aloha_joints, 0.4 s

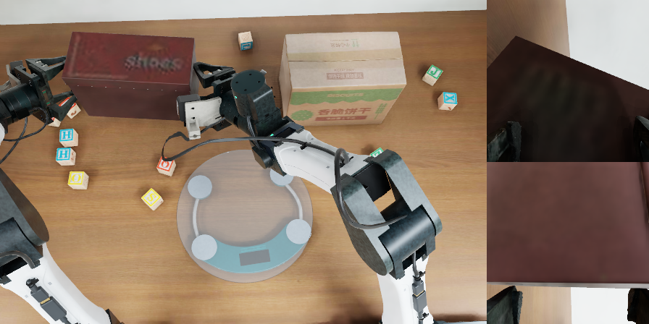R joints 32 123 77 25 -9 -72, 493 100 139, 69 63 -35, 49 -5 87, 67. L joints 28 125 93 -23 62 -55, 513 357 150, 66 -65 -38, 46 -4 88, 68. Camera 34 30 895, 36 -1 -93, -4 -100 0
[0.491, 2.185, 1.632, -0.403, 1.089, -0.958, 0.71, 0.565, 2.143, 1.347, 0.433, -0.157, -1.263, 0.70]

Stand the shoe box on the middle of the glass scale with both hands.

[0.455, 2.154, 1.628, -0.409, 1.154, -0.959, 0.71, 0.593, 2.118, 1.356, 0.442, -0.194, -1.272, 0.71]
